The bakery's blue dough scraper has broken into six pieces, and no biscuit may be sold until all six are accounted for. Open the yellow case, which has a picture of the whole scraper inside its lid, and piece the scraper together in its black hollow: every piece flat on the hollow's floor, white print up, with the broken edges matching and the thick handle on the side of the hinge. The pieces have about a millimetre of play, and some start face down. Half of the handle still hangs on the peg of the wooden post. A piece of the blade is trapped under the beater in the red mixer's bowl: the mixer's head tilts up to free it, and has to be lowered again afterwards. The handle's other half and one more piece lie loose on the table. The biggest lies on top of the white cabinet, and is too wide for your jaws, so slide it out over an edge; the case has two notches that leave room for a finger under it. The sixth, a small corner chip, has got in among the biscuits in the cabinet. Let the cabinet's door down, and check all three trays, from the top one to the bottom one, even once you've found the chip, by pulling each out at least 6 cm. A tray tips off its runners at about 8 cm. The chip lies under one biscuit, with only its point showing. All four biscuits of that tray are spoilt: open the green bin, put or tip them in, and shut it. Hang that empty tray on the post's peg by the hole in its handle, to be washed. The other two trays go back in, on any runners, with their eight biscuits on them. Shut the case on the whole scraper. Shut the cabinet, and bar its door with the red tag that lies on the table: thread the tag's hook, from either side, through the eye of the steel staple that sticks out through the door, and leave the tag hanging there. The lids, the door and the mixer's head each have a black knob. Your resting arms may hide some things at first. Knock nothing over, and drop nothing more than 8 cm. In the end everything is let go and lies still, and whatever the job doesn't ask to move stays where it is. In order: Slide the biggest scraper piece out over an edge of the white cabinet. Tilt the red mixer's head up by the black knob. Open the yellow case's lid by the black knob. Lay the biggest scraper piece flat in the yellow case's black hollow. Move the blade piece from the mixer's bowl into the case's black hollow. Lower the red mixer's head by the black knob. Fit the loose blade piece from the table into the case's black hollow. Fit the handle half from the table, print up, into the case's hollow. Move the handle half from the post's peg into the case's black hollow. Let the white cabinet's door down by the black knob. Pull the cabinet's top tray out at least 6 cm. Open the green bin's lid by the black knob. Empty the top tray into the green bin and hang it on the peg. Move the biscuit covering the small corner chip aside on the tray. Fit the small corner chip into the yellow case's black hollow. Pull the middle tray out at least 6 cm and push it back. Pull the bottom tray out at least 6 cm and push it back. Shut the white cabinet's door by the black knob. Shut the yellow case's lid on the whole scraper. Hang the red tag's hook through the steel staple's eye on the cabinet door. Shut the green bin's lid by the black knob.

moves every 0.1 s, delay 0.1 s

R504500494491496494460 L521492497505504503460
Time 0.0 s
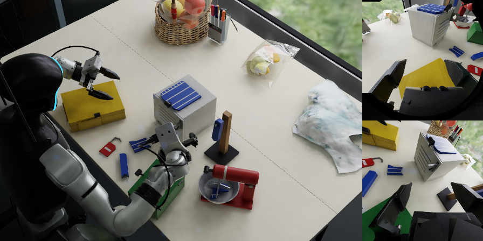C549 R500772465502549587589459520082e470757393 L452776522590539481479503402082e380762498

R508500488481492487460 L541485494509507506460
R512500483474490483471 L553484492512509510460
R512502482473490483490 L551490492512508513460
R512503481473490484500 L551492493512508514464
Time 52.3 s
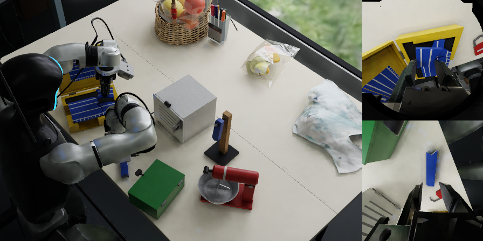C549 R461791465500600501401500483035e479725434 L441784523485598489525492403037e420731504

L497513505503491500490e505506496
L500503505503496500490e503498498
L500498502
L499498504
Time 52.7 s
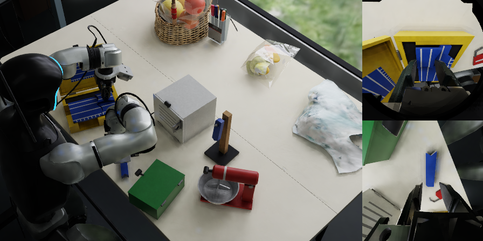C549 R461791464500600500401500483035e479725434 L441787523486598488533493406037e422733503

L500498504
L500497505
L500498503
hold
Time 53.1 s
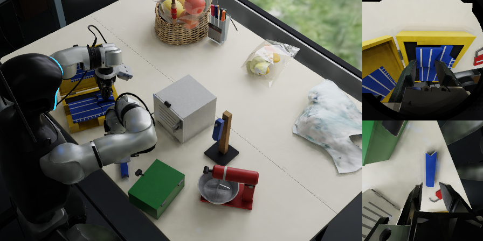C549 R461791464500600500401500483035e479725434 L441787524486598489533494406037e422733503

hold
hold
R500506500 L500501500
R500512500 L500504499
R501515502 L500504499
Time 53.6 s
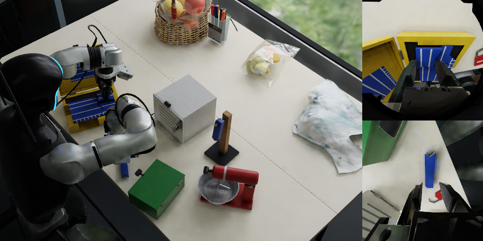C549 R461793463499600499401499483035e479726434 L441787524486598490533495406037e422733503

R501514503502501499500 L499504498
R501509503 L499503499
R500505502 L499503499
R500502501 L499502500
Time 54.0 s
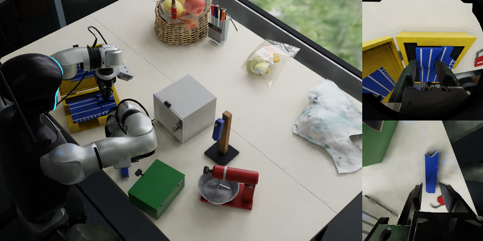C549 R461797464499600501401499485035e479729434 L441788524486599490533495406037e422733503

L499502499
hold
Le503497498
R499500501500499500474 Le503497498
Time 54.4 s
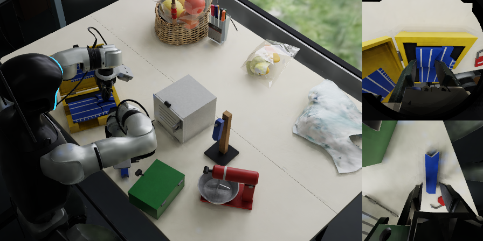C549 R461797464499600501401500485035e479729434 L440788524485598491532496405037e422733503

R499500501500499500474
R499500501500499500486
R499500500500500500490
R499500500500500500490
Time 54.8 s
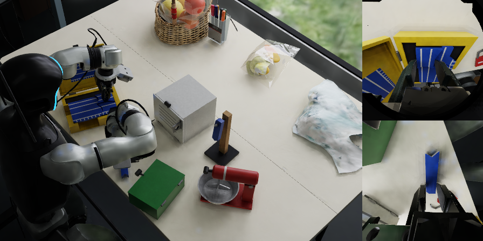C549 R461797464500600501401500484021e479729434 L440788524485598490533495406037e422733503

R500500500500500500490
hold
hold
hold
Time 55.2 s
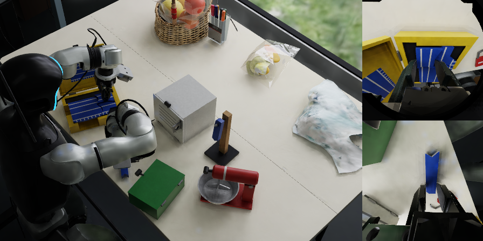C549 R461797464500600501401500484021e479729434 L441788524486598490533495406037e422733503

hold
R500489500 L500500501500500501514
R500478500 L500500500500500501509
R499480499 L500500500500500500505
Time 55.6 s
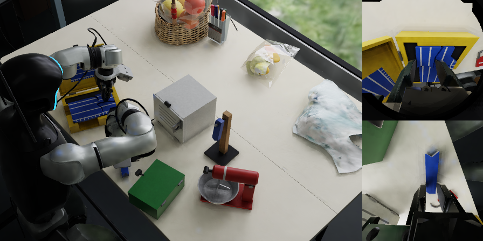C549 R462794465501600501401501485021e479728434 L441788524485598490533495406046e422732503

R498490499
R498497499
R500497501
R500497501
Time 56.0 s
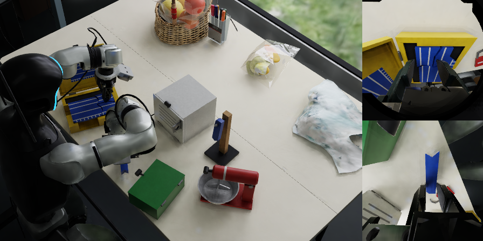C549 R461792464500600501401500485020e479726434 L441788524486598490533495406046e422732503

R501498501
hold
hold
hold
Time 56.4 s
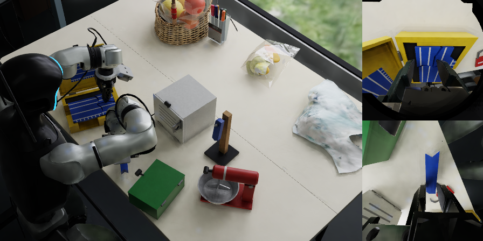C549 R461791464500600501401500485020e480726431 L441788524485598490533495406046e421731504

hold
R500490501510500508490 L501488500502505499500
R500481503520500515490 L502476499504510497500
R499475504526499519490 L504477496508520493500
R494473506528497520490 L506486490509527490500
R494472508529498520490 L508493485509532489491
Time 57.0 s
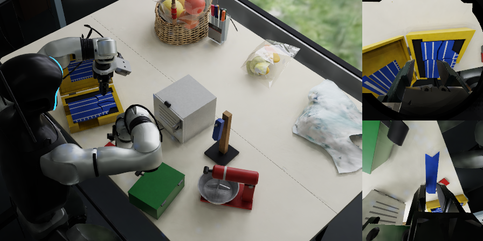C549 R462785464479594526403482486020e483726416 L439781526490599503516505401046e415726507

R495471508530498520490 L513492486510534487491
R495470509531497520490 L513491488511534487495
R496468508531497520490 L513490489512534487500
R497468507531498520490 L512490488513533487500
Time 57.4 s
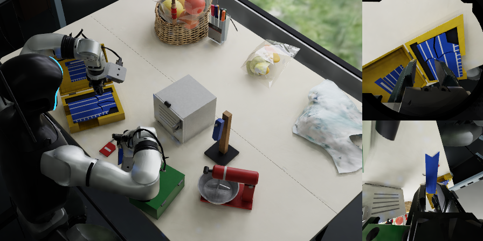C549 R462776466458572556409464478020e482729400 L441779523506598517479518404038e403724511

R497467506530498520490 L512490489514533486500e472488500
R498467506531499520490 L510491488514533487500e471488499
R500467506530500521490 L510491487514533487500
R502468504530501521490 L510491486515533488500
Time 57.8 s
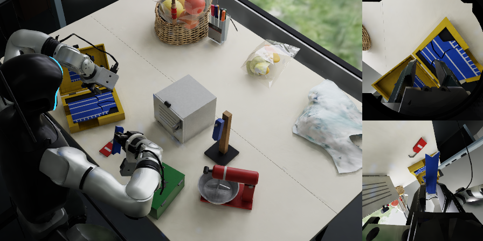C549 R460766467443535574421451463020e478732392 L443775521529591528450540423038e392720511

R503467503530501521490 L510490485515534487500
R502467502530501522490 L509490484515534488500
R503467501529501521490 L509489482515534488500
R504468500529502522490e494530503 L510488480515534488500
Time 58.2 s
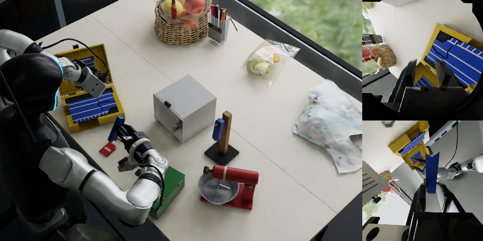C549 R460756469441493580434448446020e477739392 L444771518553580530435560454038e381719508

R504469500529502522490e493533506 L509489479515533488500
R505469499529502522490 L508488478516533488500
R506468498529502521490 L508487478516533488500
R504480498518502514490 L507486477516533488500
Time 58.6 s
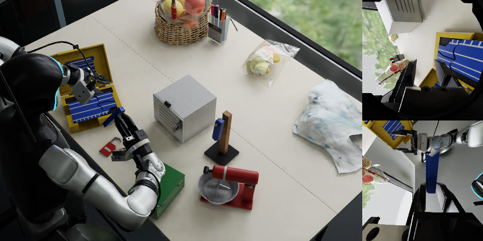C549 R461745470449451571446454429020e475748394 L446767512573565520434575493038e372718504

R503491498508502506490 L505487477516532489500
R501498498 L503487476516532489500
R500500498 L502486476516532489500
R499500498 L502485475516531489500
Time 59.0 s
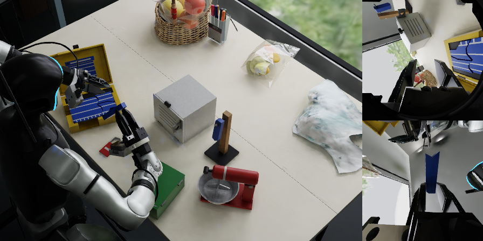C549 R462743470453444568447457427020e474752396 L448762505586551502451581532038e368718501

L501485474516530489500
L502482474516530489500
L502480474516530488500
L502478473516529488500
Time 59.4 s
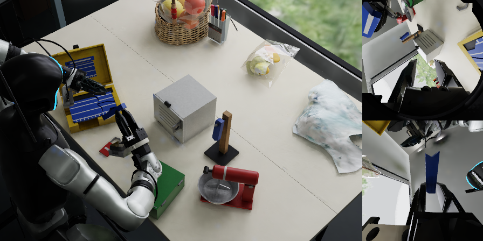C549 R461743469453443568447456427020e474752395 L448756497589541479479576561038e368717501

L501478472516529488500
L502476471517529487500
L502476471517529487500
L502475470516528486500
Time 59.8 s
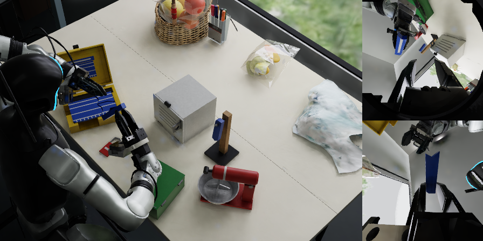C549 R461743469453443568447456427020e474752395 L448749487582535456515562577038e371717503

L502475470516528486500
L508481469513523488500
L514488469510517490500
L511493480505509494500
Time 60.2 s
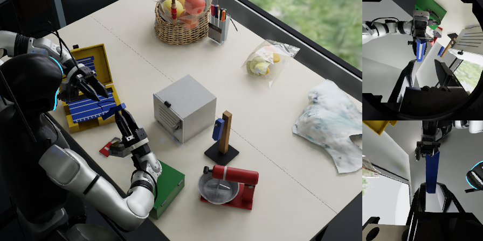C549 R461743469453443568447456427020e474752395 L451743476571534439546544577038e375717505

L506495491502503497500
L502496498
L501496498
L500496497
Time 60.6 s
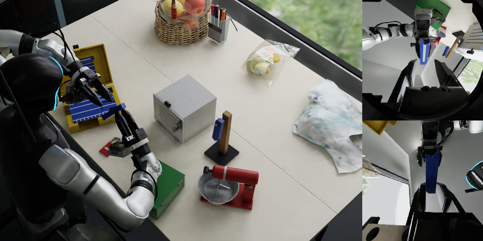C549 R461743469453443568447456427020e474752395 L452743474570534438548541577038e378717507

L501496498
L501497498
L500498499
hold
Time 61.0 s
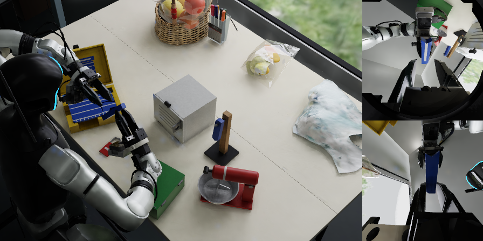C549 R461743469453443568447456427021e474752395 L452742474570533437549541577038e378717507

hold
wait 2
L505502496
L511505491
L514505489
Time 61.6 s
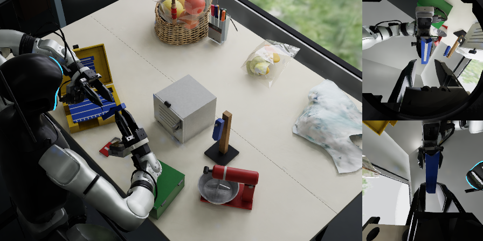C549 R461743469453443568447456427021e474752395 L453743472570533437549542576038e379717507

L514505489
L509503494
L505502497
L502501500
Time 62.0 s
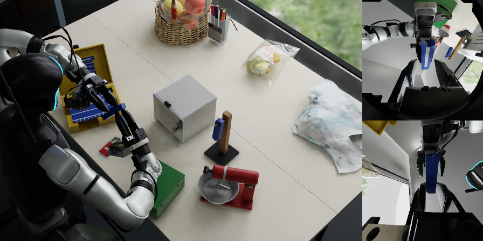C549 R461743469453443568447456427021e474752395 L457744469570533437549541577038e384718509

hold
hold
hold
L500501500500501500472
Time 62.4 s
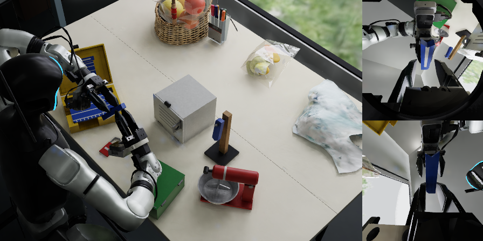C549 R461743469453443568447456427021e474752395 L457744469570533437549541577038e384718509

L500501500500501500472
L500500500500500500484
L500500500501500500490
L500500500501500500490
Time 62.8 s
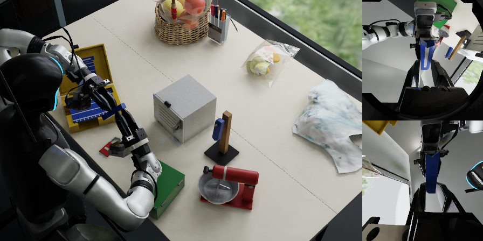C549 R461743469454443568447456427021e474752395 L457744469570533437549542576020e384718509

L500500500501500500490
hold
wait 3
R500500500500500500514
R500500500500500500514
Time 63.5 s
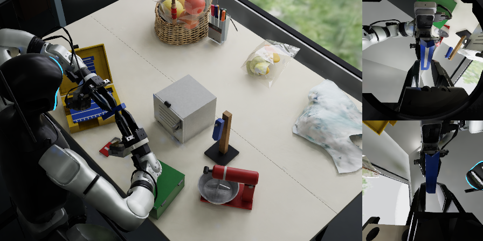C549 R461743469454443568447456427024e474752395 L457744469570534437549541577020e384718509

R500500500500500500510
hold
hold
hold
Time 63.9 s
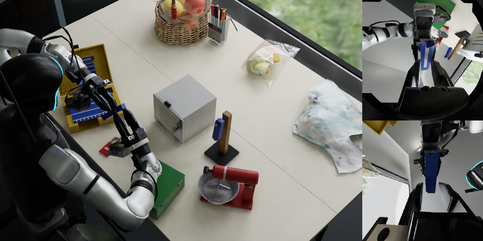C549 R461743469454443568447456427033e474752395 L457744469570534437549541577020e384718509

hold
R507508491
R514516481
R513514485
R507507493
R502502499
